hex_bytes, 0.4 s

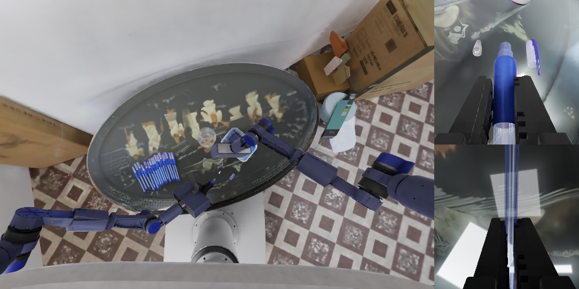R 28 880 150, -31 95 -3, 95 31 6, 3. L -30 875 11, 72 44 54, 70 -49 -52, 9. Base. Head 0 76. Camera 932, 0 97 22, 100 0 0

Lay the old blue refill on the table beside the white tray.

83D7F181387A7CE6DCFFF800800800800800800FFF800800800800800
